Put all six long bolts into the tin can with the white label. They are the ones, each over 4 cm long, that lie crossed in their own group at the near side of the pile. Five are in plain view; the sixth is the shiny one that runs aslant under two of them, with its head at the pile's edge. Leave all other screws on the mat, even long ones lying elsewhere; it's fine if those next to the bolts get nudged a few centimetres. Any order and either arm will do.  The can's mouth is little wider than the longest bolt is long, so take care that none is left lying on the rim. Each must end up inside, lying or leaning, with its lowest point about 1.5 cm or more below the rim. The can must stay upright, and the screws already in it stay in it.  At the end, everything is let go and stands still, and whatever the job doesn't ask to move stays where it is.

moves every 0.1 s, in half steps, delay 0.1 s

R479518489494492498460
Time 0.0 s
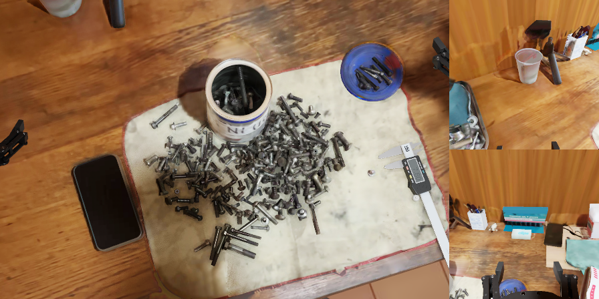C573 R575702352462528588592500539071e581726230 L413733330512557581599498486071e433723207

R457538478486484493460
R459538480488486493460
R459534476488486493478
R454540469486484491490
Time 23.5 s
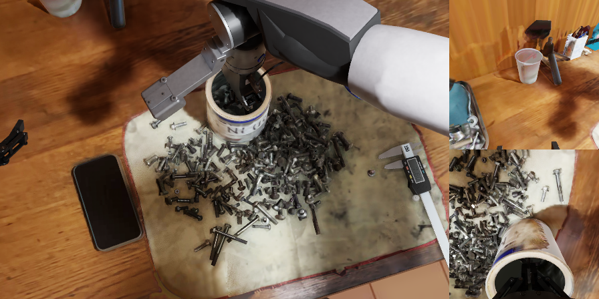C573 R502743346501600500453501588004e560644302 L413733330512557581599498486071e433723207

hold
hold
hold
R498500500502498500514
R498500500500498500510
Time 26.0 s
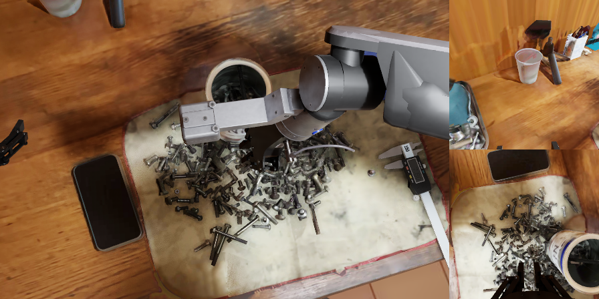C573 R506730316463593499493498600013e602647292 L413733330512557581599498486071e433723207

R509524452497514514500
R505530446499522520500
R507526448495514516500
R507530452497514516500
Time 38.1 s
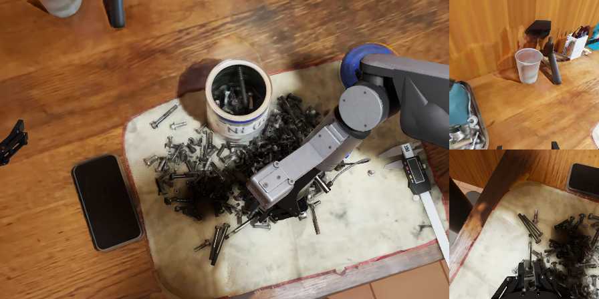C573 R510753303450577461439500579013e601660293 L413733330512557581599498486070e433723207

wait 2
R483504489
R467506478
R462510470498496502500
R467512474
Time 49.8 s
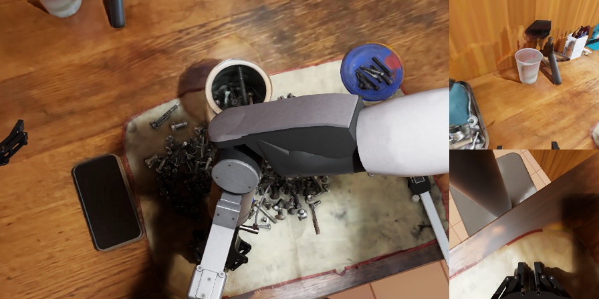C573 R494761283487591460404500529014e567656303 L413733330512557581599498486070e433723207

R509498519
R510500529
R510500531
R508500529
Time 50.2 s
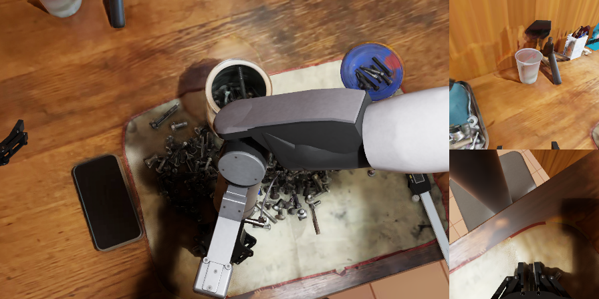C573 R495761287488591460404500529014e569655303 L413733330512557581599498486070e433723207

R505500516
R505500514
R505500514
R505500516
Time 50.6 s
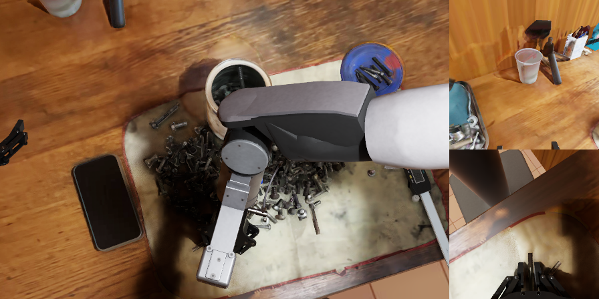C573 R496761290487591460404500529014e569655303 L413733330512557581599498486070e433723207

R505500514
R505500512
R503504510
R504508508e504514500
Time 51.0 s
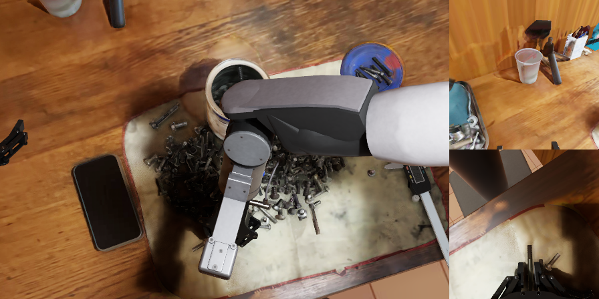C573 R497761292487591460404500529014e569656303 L413733330512557581599498486070e433723207

R504506502e504512500
R504504500
R504504500500500498487
R504504502500500498487
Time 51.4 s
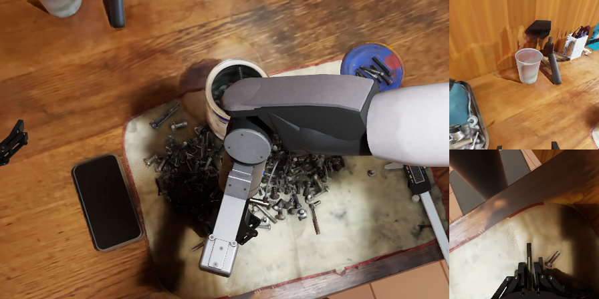C573 R497762293487591460404500529006e569657303 L413733330512557581599498486070e433723207

R502502500500500498495
hold
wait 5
R502470504504504498496
R504436508506506498496
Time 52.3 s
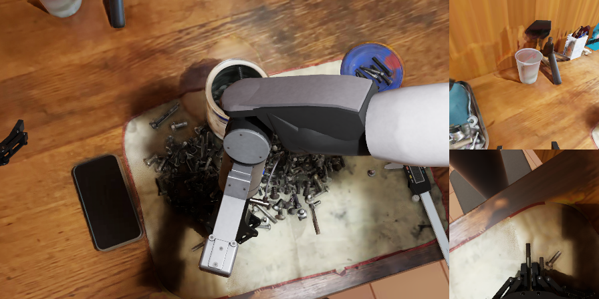C573 R497760292489591461405501530006e570654303 L413733330512557581599498486070e433723207

R500408528512508497496
R502400544518510495496
R501400558520510495496
R504406568518512495496
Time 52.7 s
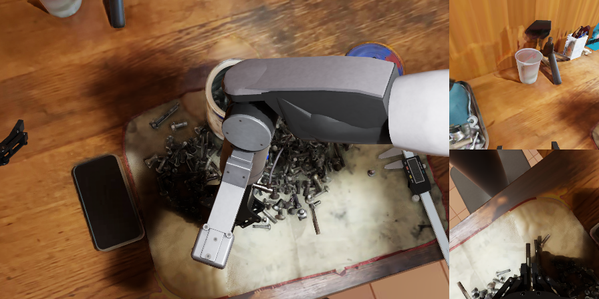C573 R498742300490595471407501536006e574643301 L413733330512557581599498486070e433723207

R504414578518512495496
R505420586520512495496
R504438580516510495496
R502454570514510495496
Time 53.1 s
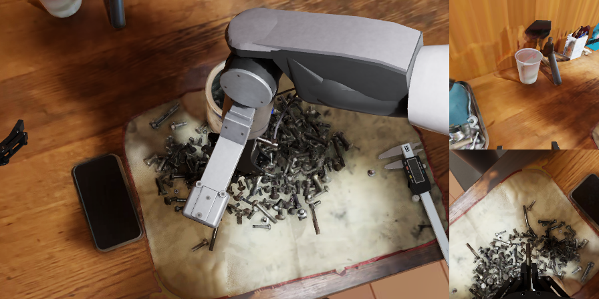C573 R500727316493598483410500543006e574634299 L413733330512557581599498486070e433723207

R502462564512508495496
R502474540506504496496e480468491
R502482544508504496496e474470491
R508482565512506495496
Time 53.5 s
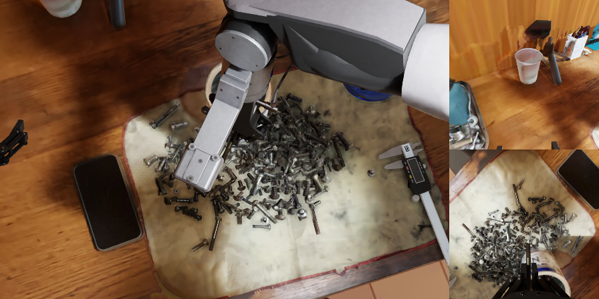C573 R500722326495599490412501547006e571629298 L413733330512557581599498486070e433723207

R506478572512508495496
R504486542506506496496
R504500542506506496496
R507510560508506494496e464500500
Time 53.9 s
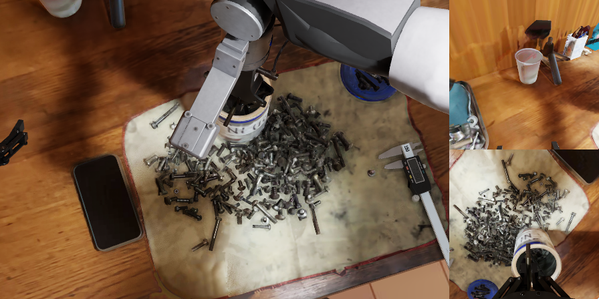C573 R501719337498600496414500551006e566628298 L413733330512557581599498486070e433723207

R507510554508506494496e464500500
R504526538506504496496
R502546528
R503564512
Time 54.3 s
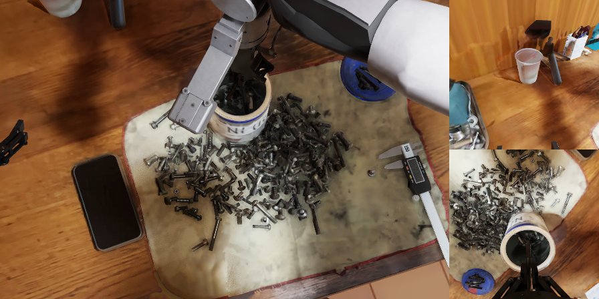C573 R502724346500600501415499553006e562631299 L413733330512557581599498486070e433723207

R502562502
R500540496
R500532498
R500534502
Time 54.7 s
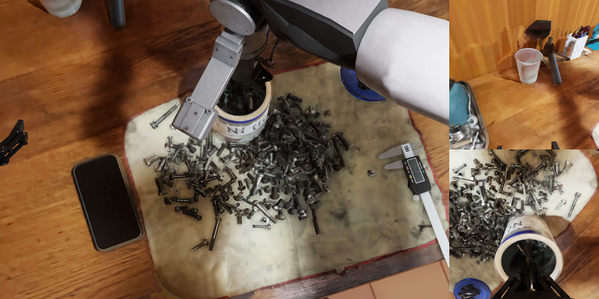C573 R502734347500600500415499553006e560636300 L413733330512557581599498486070e433723207

R502536498e504532508
R502524498e506526506
R498518496
R498516500
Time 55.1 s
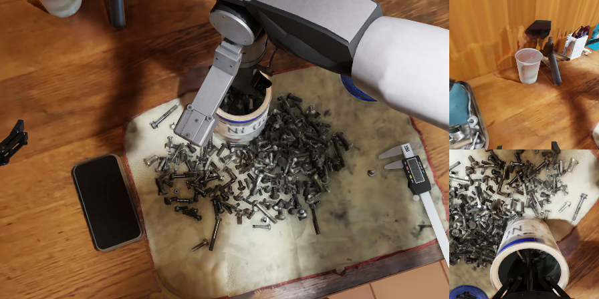C573 R502739346500600500415500553006e560640301 L413733330512557581599498486070e433723207

R498516500
R500514500
R500514500
R500514500
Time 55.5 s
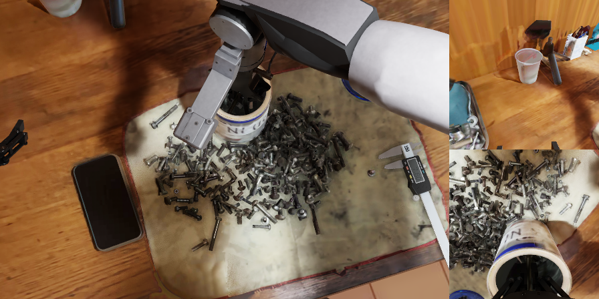C573 R502742346500600500415500553006e560642302 L413733330512557581599498486070e433723207

R500512500
R502506500
Re506510502
Re506510502
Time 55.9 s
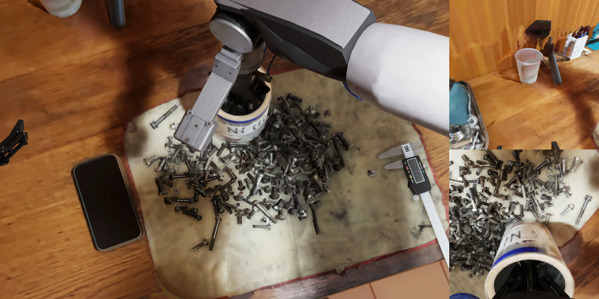C573 R502744347500600501415500553006e560643302 L413733330512557581599498486070e433723207

hold
hold
hold
hold
R500500500500500500514
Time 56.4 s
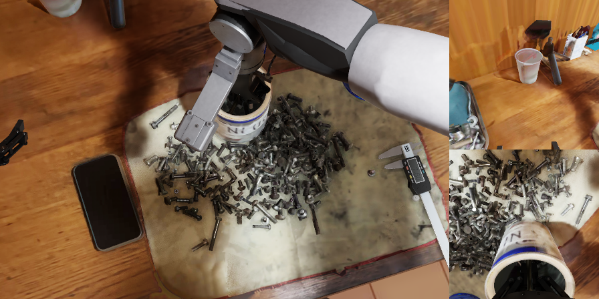C573 R502744346500600500416500554006e560644302 L413733330512557581599498486070e433723207

R500500500500500500510
R500500500500500500507
hold
hold
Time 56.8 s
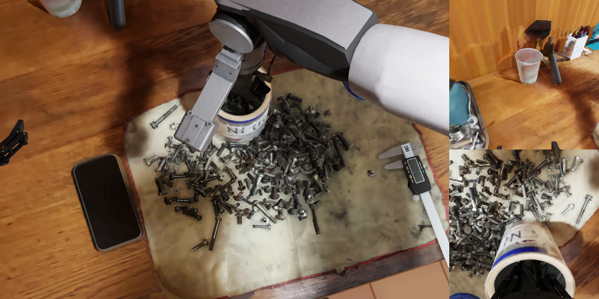C573 R502744346500600500415500553015e560644302 L413733330512557581599498486070e433723207

hold
R500462500
R500426500
R493404486496494504500
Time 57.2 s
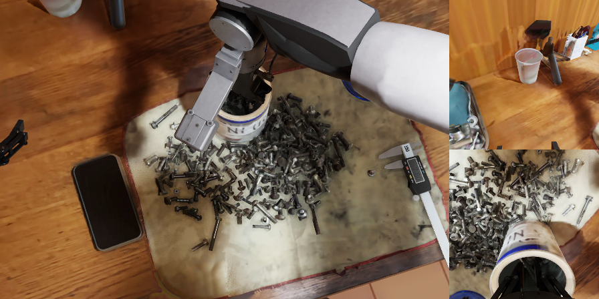C573 R502737346501600499415501553015e562641301 L413733330512557581599498486070e433723207

R490404465490490507500
R487444447489488509500
R485482437489488509500
R486502427486488507500
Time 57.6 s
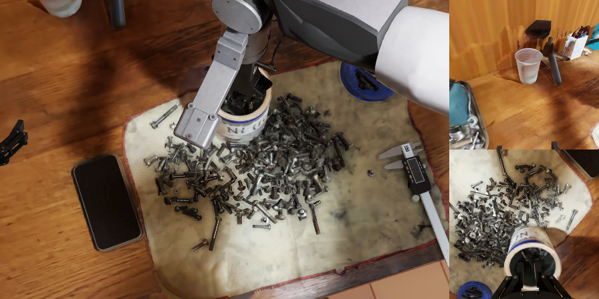C573 R500726335496600491411500546015e566634300 L413733330512557581599498486070e433723207

R492500458492492504500e498478492
R492510458492492504500e494480494
R493518446492488504500
R490526431488488505500
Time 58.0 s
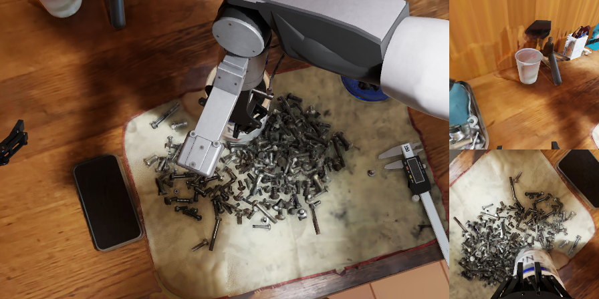C573 R498728324493598484408500540015e567632299 L413733330512557581599498486070e433723207

R494518458490492503500
R492524460490492503500
R489534449488490505500e492510504
R490542435484488505500e490516505
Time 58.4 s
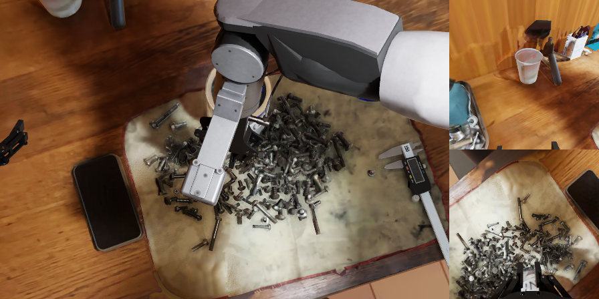C573 R496733315491597475406500534015e567634300 L413733330512557581599498486070e433723207

R496528460490492501500
R496534466490492501500
R494546462490490503500
R494550460488490503500
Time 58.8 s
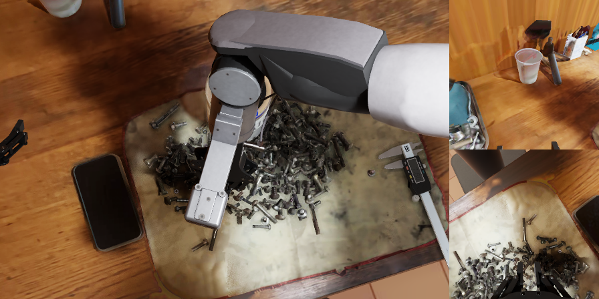C573 R495741306491594468404500527015e565638301 L413733330512557581599498486070e433723207

R496540468490492501500
R497534480494496502500
R497530486494496502500
R499526490
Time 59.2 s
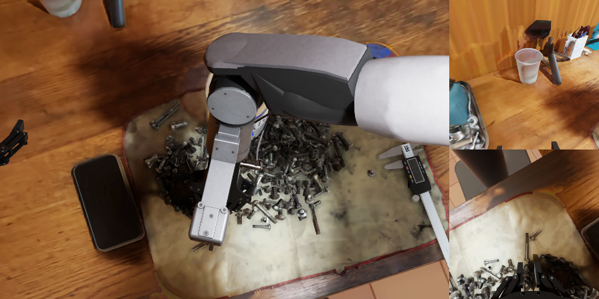C573 R494748301491592462403500523015e563644302 L413733330512557581599498486070e433723207

R498522492496498500500
R498518492e502522502
R500516494e504522502
R498512494498498502500
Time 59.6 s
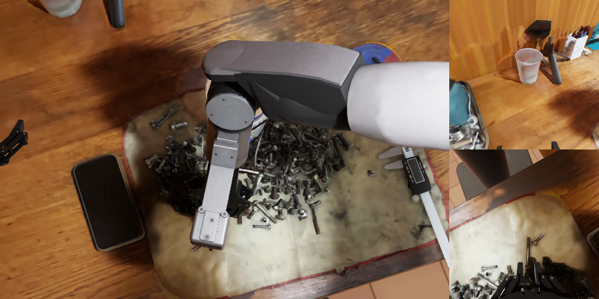C573 R494752300492591460402501522015e562648303 L413733330512557581599498486070e433723207

R498512494
R498512496498498500500
R498508496
R500504498
